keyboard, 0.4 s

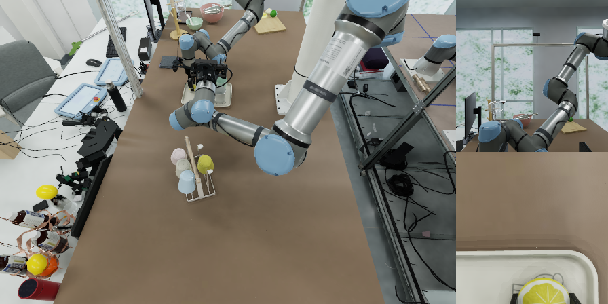R -219 989 1196, 0 100 1, 6 -1 100, 58. L -69 580 868, 5 0 100, 100 0 -5, 83. Camera 1013, 0 82 57, 100 -1 0

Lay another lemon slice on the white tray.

R> f1 z12 L> x1
